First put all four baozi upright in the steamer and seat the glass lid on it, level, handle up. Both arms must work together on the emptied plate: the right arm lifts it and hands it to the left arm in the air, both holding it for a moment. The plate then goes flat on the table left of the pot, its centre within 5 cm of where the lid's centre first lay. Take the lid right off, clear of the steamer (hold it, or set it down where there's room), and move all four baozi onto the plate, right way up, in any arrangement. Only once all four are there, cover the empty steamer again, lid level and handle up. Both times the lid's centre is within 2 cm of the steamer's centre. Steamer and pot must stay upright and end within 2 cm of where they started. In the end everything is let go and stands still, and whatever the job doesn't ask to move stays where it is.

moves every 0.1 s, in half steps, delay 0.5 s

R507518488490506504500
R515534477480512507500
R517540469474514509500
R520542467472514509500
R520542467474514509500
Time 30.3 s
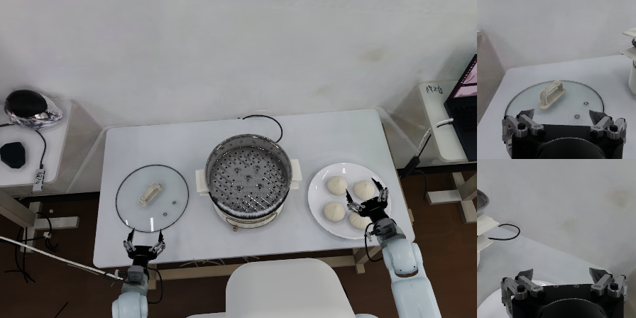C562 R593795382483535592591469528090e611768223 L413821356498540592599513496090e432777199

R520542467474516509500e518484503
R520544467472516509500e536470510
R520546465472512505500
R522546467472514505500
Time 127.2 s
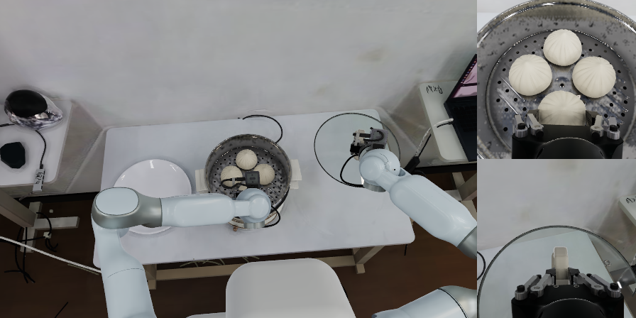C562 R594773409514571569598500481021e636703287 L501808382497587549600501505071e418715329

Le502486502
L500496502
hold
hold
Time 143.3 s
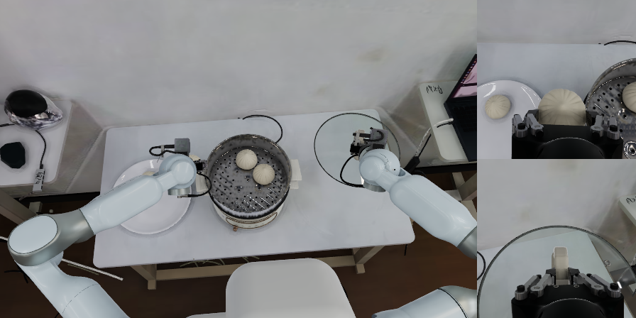C562 R594774409514571569598500481021e636703287 L454788398498587550600500504071e384705307

L438540497
L440548495
L442550495
L444554495
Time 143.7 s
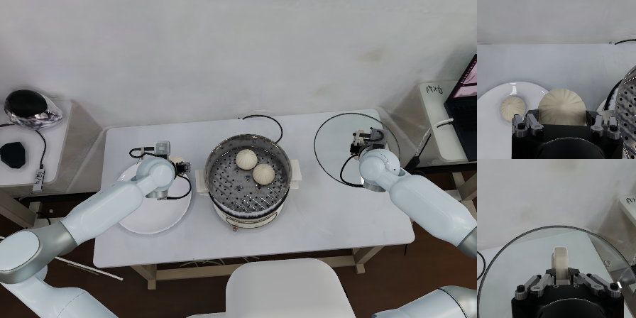C562 R594774409514571569598500481021e636703287 L438790398499586550600500501071e376706297

L446556496e493500488
L446556496e494498490
L442554495
L442552499
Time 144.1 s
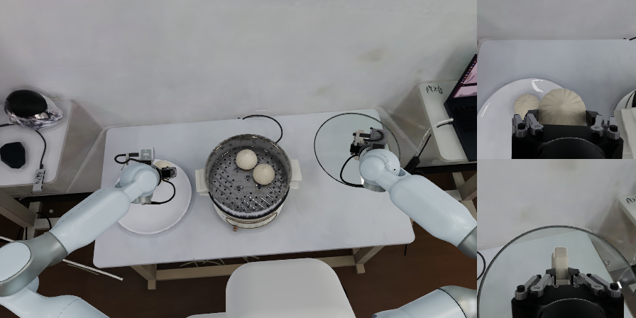C562 R594774409514571569598500481021e636703287 L426798398500586550600500501071e372708291

L444556495
L444556495
L442556495
L442556495
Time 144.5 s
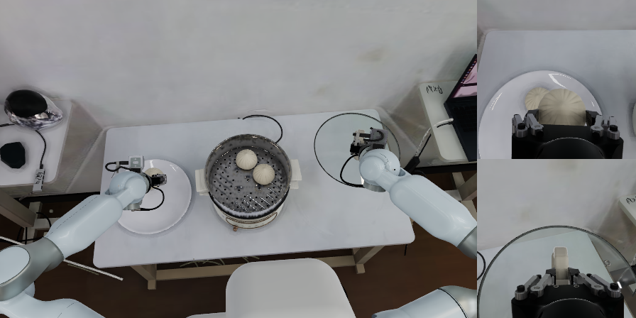C562 R594774409514571569598500481021e636703287 L416809397500587550600500501071e370709288

L442554495
L444554497
L446554498
L466536496
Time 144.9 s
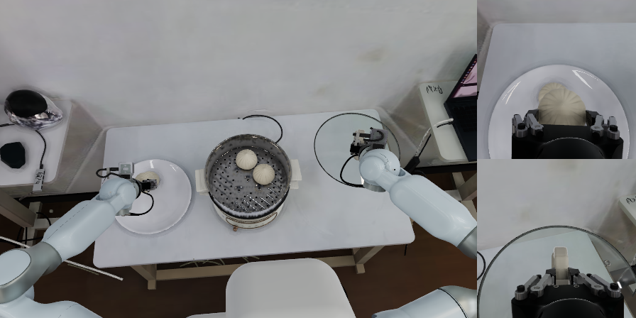C562 R594774409514571569598500481021e636703287 L406819397500587550600500501071e370711287

L476534497
L484536501
L482540497
L486530497
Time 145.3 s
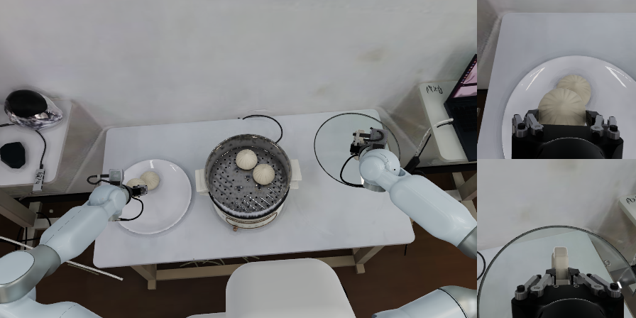C562 R594774409514571569598500481021e636703287 L395829397500587550600500501071e370714287

L494524500
L498522500
L498520498
L498518498
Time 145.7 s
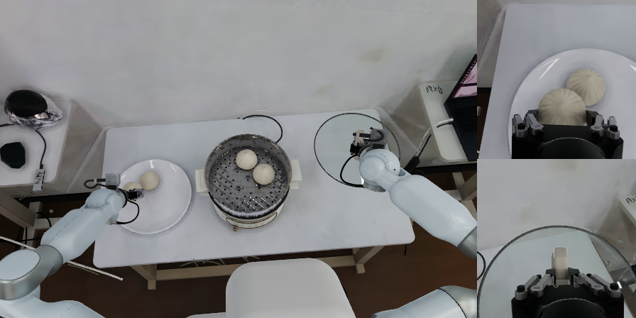C562 R594774409514571569598500481021e636703287 L391836397499587550600500501071e371717288

L498516500
L500518500
L500518500
L500512500
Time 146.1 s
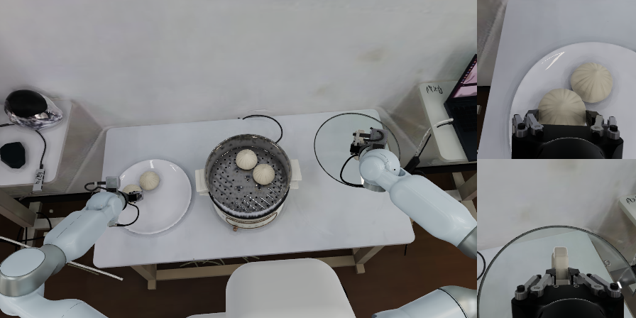C562 R594774409514571569598500481021e636703287 L390841396499587550600500502071e372719290

L500506500500502500520
L500502500500502500520
L498502500500500500515
L500502500500500500505
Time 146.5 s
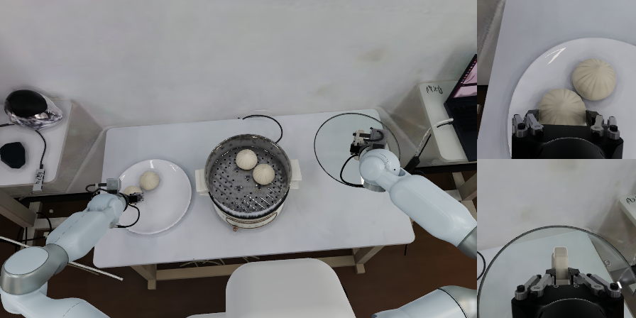C562 R594774409514571569598500481021e636703287 L389844396499587550600500502071e373720291

hold
hold
hold
hold
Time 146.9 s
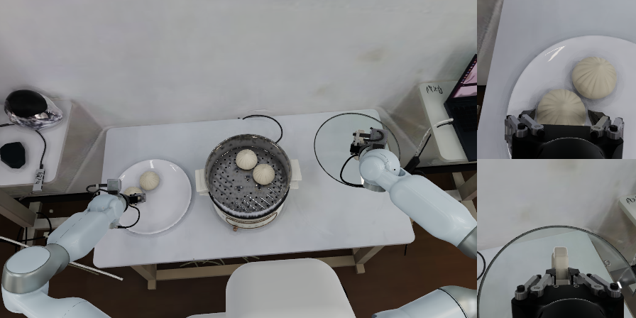C562 R594774409514571569598500481021e636703287 L389845396500587550600500501085e373721291

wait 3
L500470500
L500442500
L508408506
L522392507
L544406510
L556432509
L564448503
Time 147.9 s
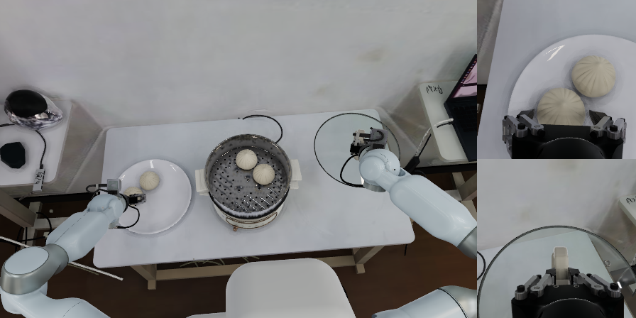C562 R594774409514571569598500481021e636703287 L389843395499587549600500501089e372719290

L560448503
L560446503
L560446503
L562446505
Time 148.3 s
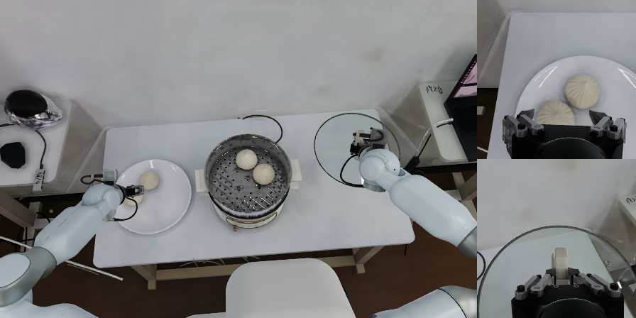C562 R594774409514571569598500481021e636703287 L393826396499587549600501502089e369712285

L564446505
L562446505
L560446503
L560446503
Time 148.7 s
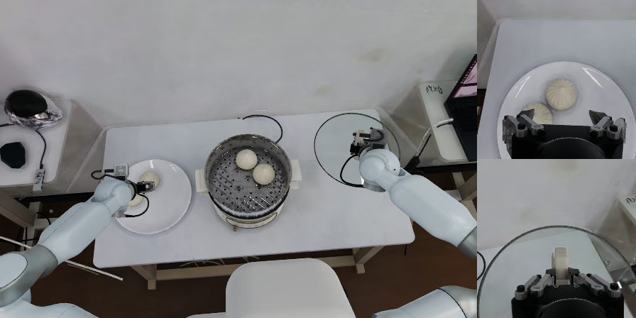C562 R594774409514571569598500481021e636703287 L404817395499587549600500502089e369710285

L562446503
L564450505
L566454505
L568458503
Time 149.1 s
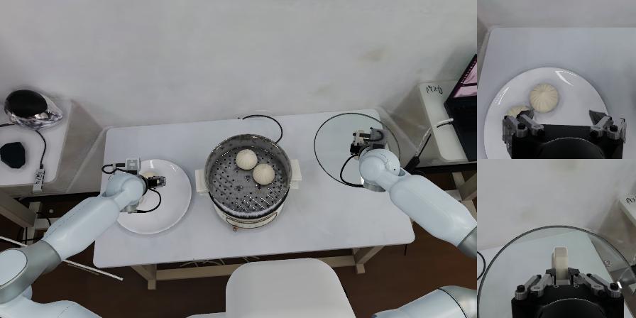C562 R594774409514571569598500481021e636703287 L416808395499587549600500502089e370708287

L570462503502504500500e522478533
L572468503e524480535
L568476501502504502500
L572484499502506500500
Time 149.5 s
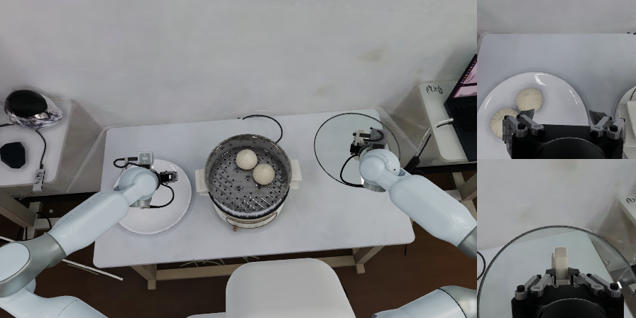C562 R594774409514571569598500481021e636703287 L428799395499587549600500502089e372706292

L574486499
L572490499500504500500
L574494499500506500500
L574496501
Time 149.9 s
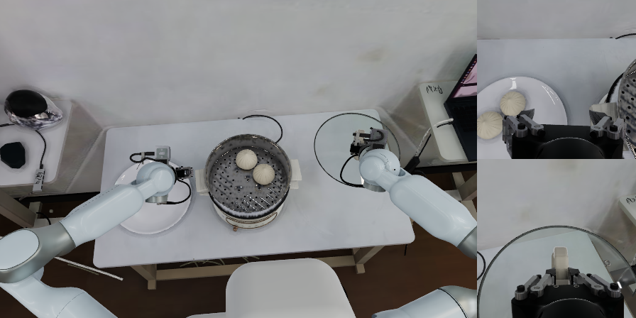C562 R594774409514571569598500481021e636703287 L441793395500587549600500500089e377703299

L570496501500504500500
L572496501
L570496501502504500500e538520534
L574498499e541524532
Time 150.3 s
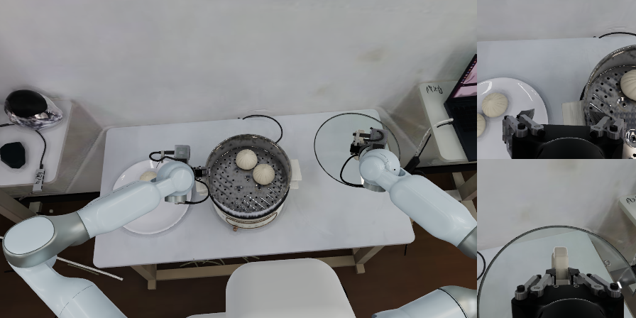C562 R594774409514571569598500481021e636703287 L454791395501587549600500498089e382702305

L574498499500504498500
L574496501500506498500
L568496503
L570496501500504500500
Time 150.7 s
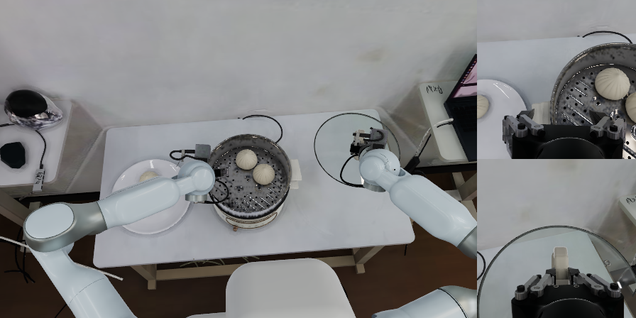C562 R594774409514571569598500481021e636703287 L471791395502587549600501494089e392703314

L572496501
L570498503502504500500e551524524
L570502501e551526522
L542502498
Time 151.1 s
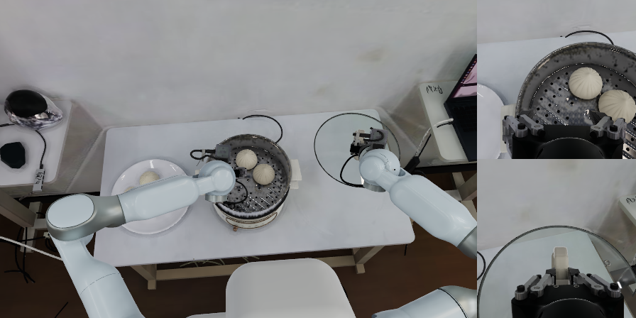C562 R594774409514571569598500481021e636703287 L485791394504587549600500491089e401706321

L534506502
L532512503
L540514500
L524508501
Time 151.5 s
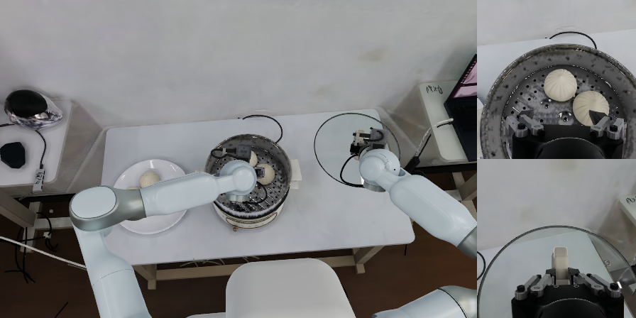C562 R594774409514571569598500481021e636703287 L500791394505587550599501488089e411708326

L516508503
L516508503
L516510501
L510508502
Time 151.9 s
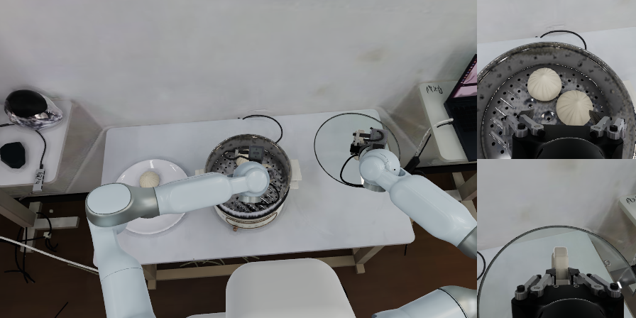C562 R594774409514571569598500481021e636703287 L508793394506587550599500488089e418711329

L510508500
L512506501
L512506501
L506504502
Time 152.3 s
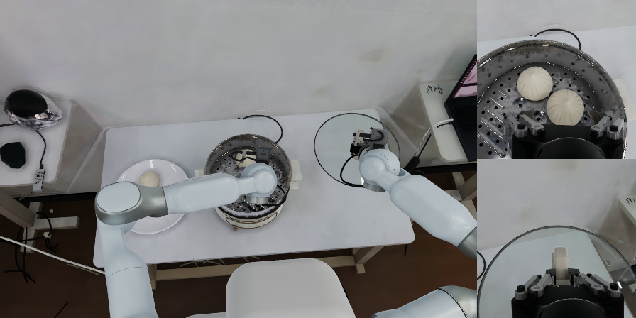C562 R594774409514571569598500481021e636703287 L513795394506587550599500488089e422712330

hold
hold
hold
hold
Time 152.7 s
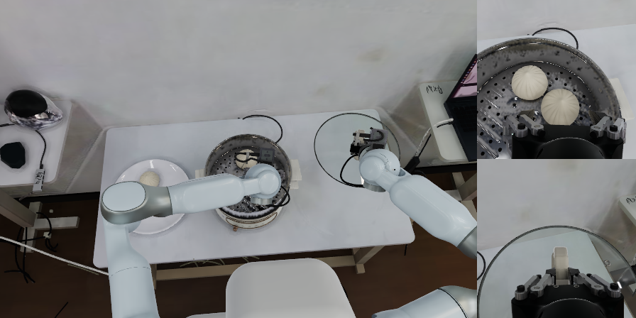C562 R594774409514571569598500481021e636703287 L515797394506587550599500488089e425713331

L498518508500502500500
L499536516
L497552518
L499554520
L499550518e510542496
L499544518e510544494
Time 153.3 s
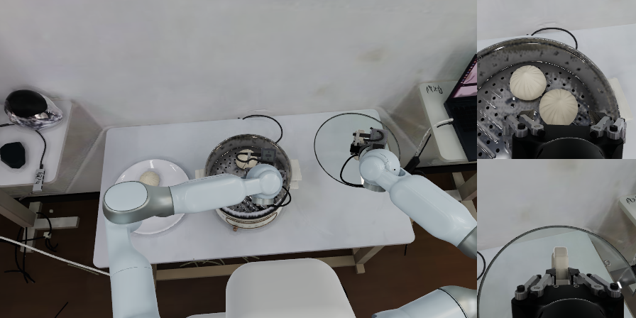C562 R594774409514571569598500481021e636703287 L516797394506586550599500488089e426714331

L504526508498498498493
L502506504498500498493
L504496502500500500486
L502496502500500500486
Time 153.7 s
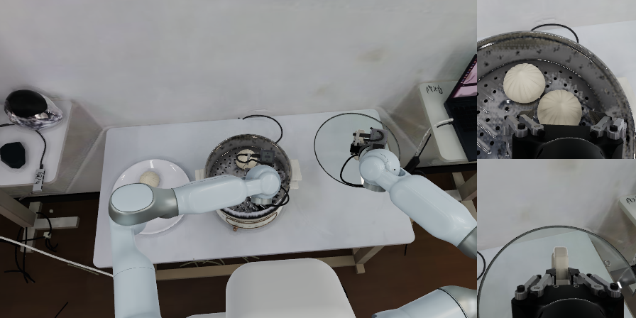C562 R594774409514571569598500481021e636703287 L516807398506586550599500487089e428718331

L502496500500500498486
L502496500500500498486
L500498500500500500486
L502498500500500500487
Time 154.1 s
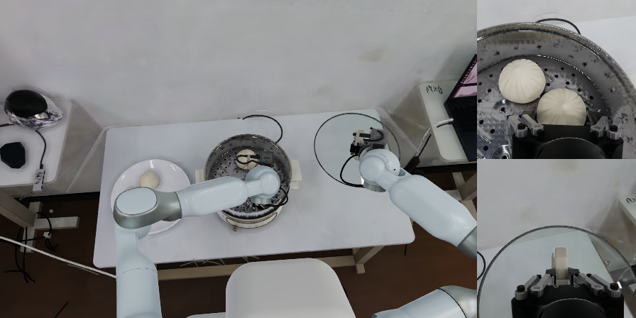C562 R594774409514571569598500481021e636703287 L515812400506587549599500487083e429723330

L502498500500500500493
L502498500500500500493
L500482500500500500493
L500466500
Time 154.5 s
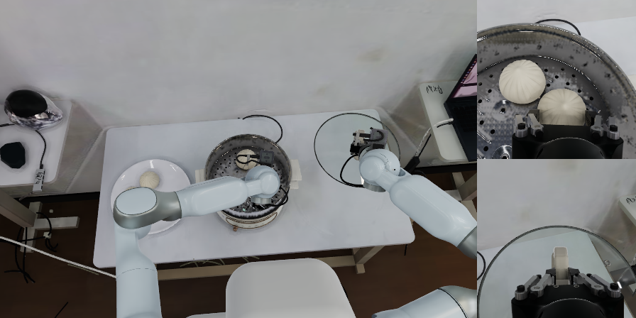C562 R594774409514571569598500481021e636703287 L516811400506587549599500487069e429723330

L502442504
L500432504
L500436504e490490500
L500450502e492496500
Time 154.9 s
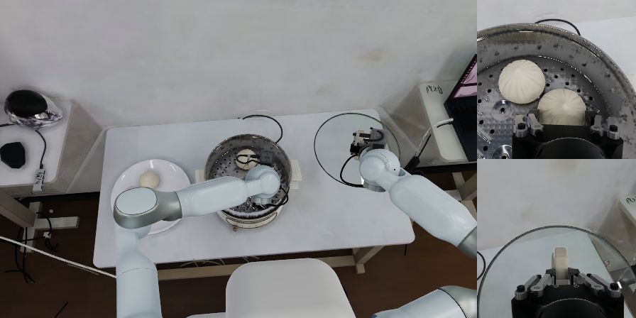C562 R594774409514571569598500481021e636703287 L516811400506587549599500487069e429723331

L502478498
L502494500
hold
hold
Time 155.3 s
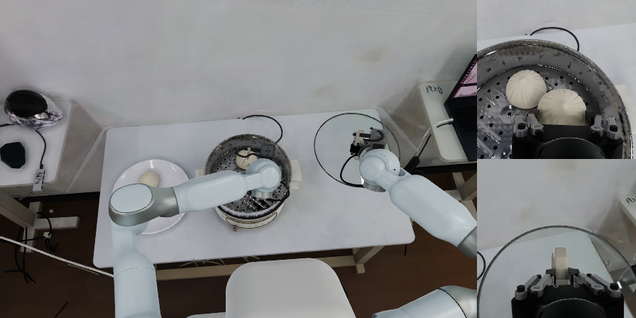C562 R594774409514571569598500481021e636703287 L516800400506587549599500487069e428719331

L478486499
L458470500
L440462503
L438464501
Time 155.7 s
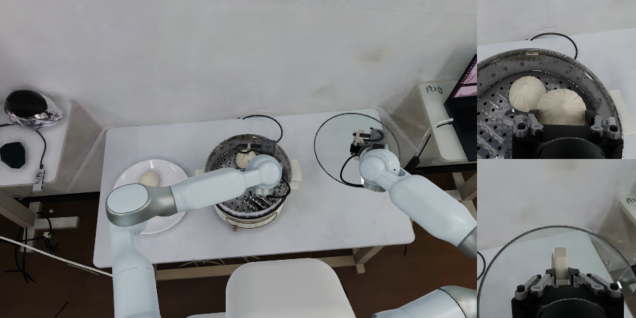C562 R594774409514571569598500481021e636703287 L516796400506587549599500487069e426718331

L434476497
L432484497
L430494497500498500490
L430496499
L432498497500498500490
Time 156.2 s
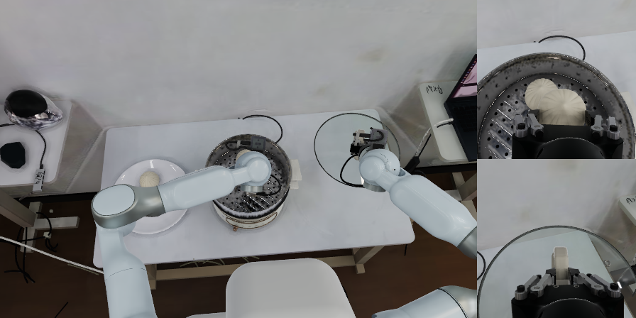C562 R594774409514571569598500481021e636703287 L509791400506587549599500487069e420716329

L428500499
L428502499500498500490
L426502497500496500490
L428502495e454482466
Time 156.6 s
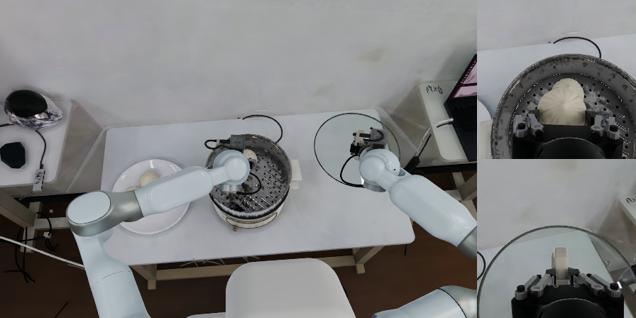C562 R594774409514571569598500481021e636703287 L493788400506587549599500488069e406713324

L428502497500498502490e456480464
L424500498
L426502497500498500490
L426502497
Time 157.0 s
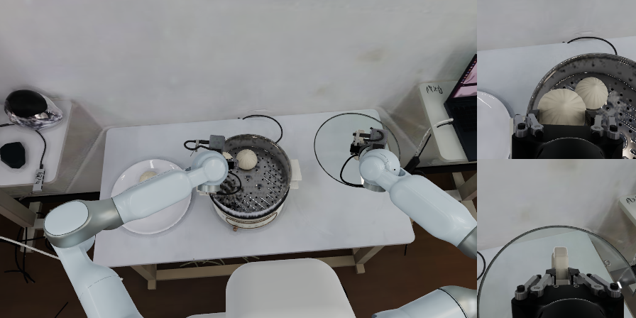C562 R594774409514571569598500481021e636703287 L480788400505587549599500490069e397712318

L426502497500496500490
L428506497
L428512497
L430524495500498502490e474486465
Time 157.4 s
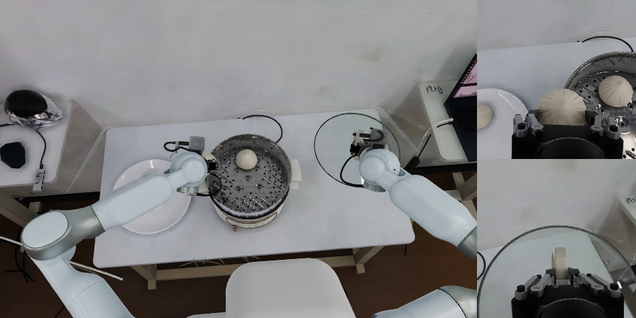C562 R594774409514571569598500481021e636703287 L464788399504587549600500491069e387710310

L432532495e477486469
L438544495498498502490
L440552499
L452564496
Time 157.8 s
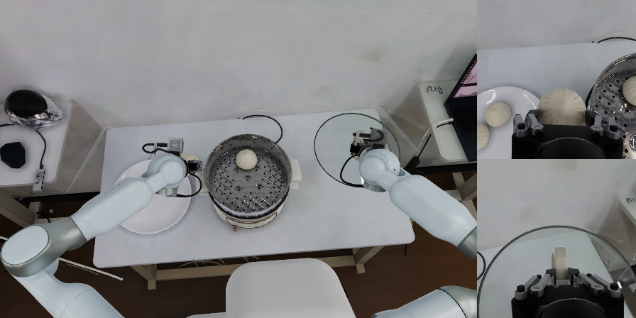C562 R594774409514571569598500481021e636703287 L449788399504587550600500493069e379709301

L458572494
L466576492
L468576493e502508502
L468576493e504508504
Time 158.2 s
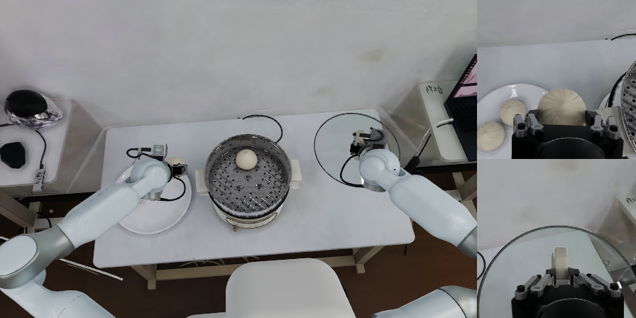C562 R594774409514571569598500481021e636703287 L437794399503586550600500494069e375708295

L468574495
L470574497
L472578493
L472576493
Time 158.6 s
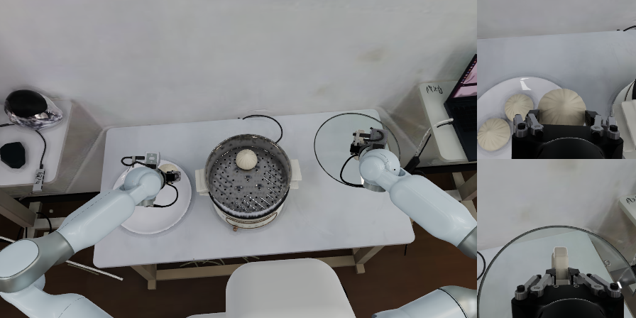C562 R594774409514571569598500481021e636703287 L431805399503586550600500494069e374711294

L472574495
L480548495
L486542495
L492544500
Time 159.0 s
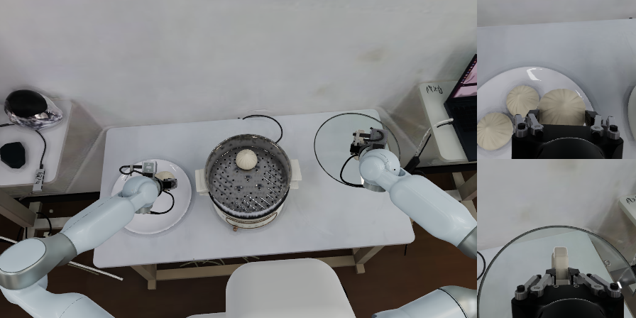C562 R594774409514571569598500481021e636703287 L425819399503586550600500494069e374714294

L490548494
L488536493
L494526496
L498524498
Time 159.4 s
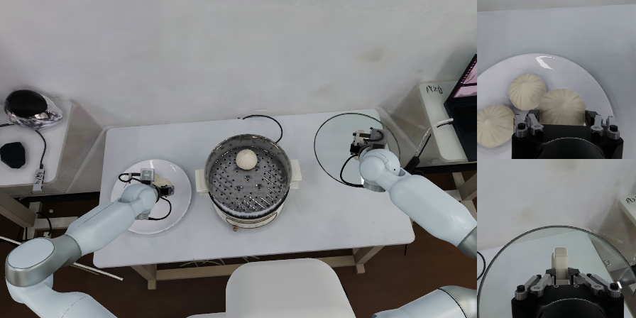C562 R594774409514571569598500481021e636703287 L421831398502587549600501495069e376718296

L498526496
L496522496
L496520496
L498520496
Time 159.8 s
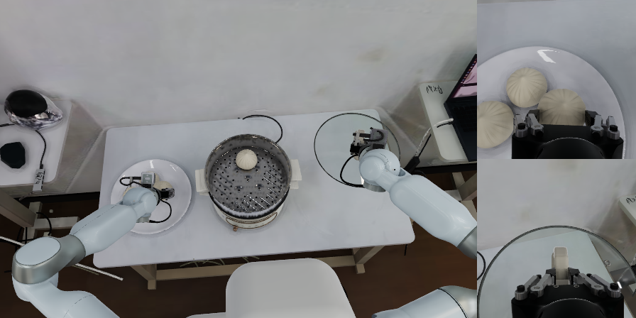C562 R594774409514571569598500481021e636703287 L420838398503587550600500494069e377721297

L498520496
L498516496
L498510496500498500523
L498506496500498500523
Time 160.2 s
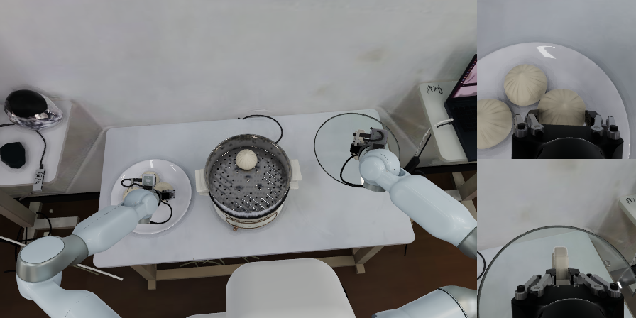C562 R594774409514571569598500481021e636703287 L419842398503587550600500495069e378723298

L500504496500500500517
L500504498500500500505
L500504498
hold
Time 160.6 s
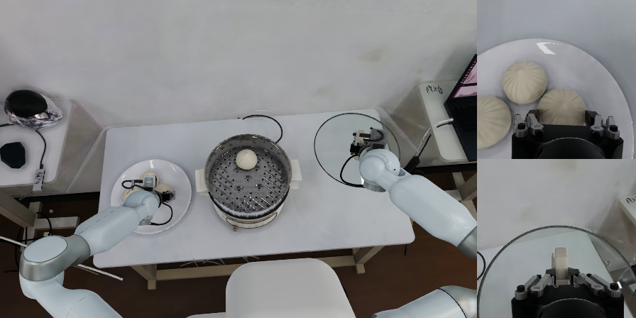C562 R594774409514571569598500481021e636703287 L419845398502587550600500495071e379724298

hold
hold
hold
hold
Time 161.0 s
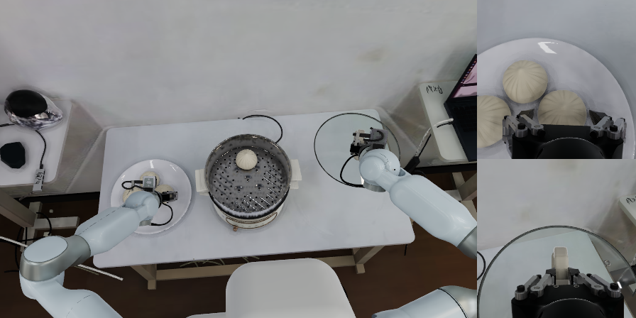C562 R594774409514571569598500481021e636703287 L419845398502587550600500495090e379724298

hold
L500474500
L500446500
L504408504
L510388508
L529382513
L543386514
L553386512e494476496
L551386512e498476500
